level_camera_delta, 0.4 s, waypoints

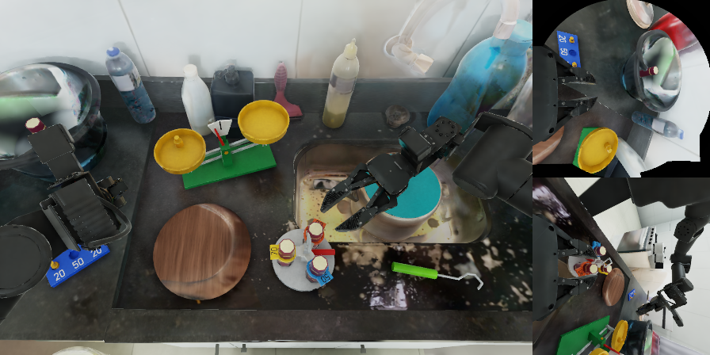R 127 585 251, -77 44 -47, -53 -3 84, 41. L -324 577 300, -34 77 54, 84 0 54, 33. Camera 691, 0 87 50, 100 0 0

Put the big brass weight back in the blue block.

R500500500500500500501 L612466619500534501501
